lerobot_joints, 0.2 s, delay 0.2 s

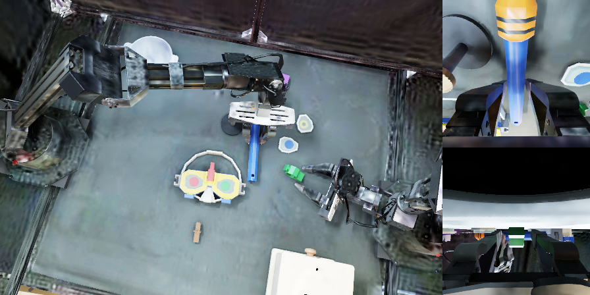R joints -7 25 81 9 -81 3, 59 -193 14, 24 86 -44, -96 27 0, 41. L joints 22 49 -35 -16 81 -74, 129 -54 24, -28 -2 -96, 12 -99 -2, 21. Camera -101 -10 727, 26 5 -96, 21 -98 1
{"right_j1.pos": -6.8, "right_j2.pos": 25.0, "right_j3.pos": 81.4, "right_j4.pos": 8.6, "right_j5.pos": -81.3, "right_j6.pos": 2.9, "right_grip.pos": 67, "left_j1.pos": 21.7, "left_j2.pos": 49.0, "left_j3.pos": -34.8, "left_j4.pos": -15.9, "left_j5.pos": 80.6, "left_j6.pos": -73.9, "left_grip.pos": 35}

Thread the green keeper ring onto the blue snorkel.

{"right_j1.pos": -7.2, "right_j2.pos": 26.8, "right_j3.pos": 80.7, "right_j4.pos": 8.1, "right_j5.pos": -83.2, "right_j6.pos": 3.0, "right_grip.pos": 69, "left_j1.pos": 21.7, "left_j2.pos": 49.0, "left_j3.pos": -34.9, "left_j4.pos": -15.9, "left_j5.pos": 80.6, "left_j6.pos": -73.9, "left_grip.pos": 0}
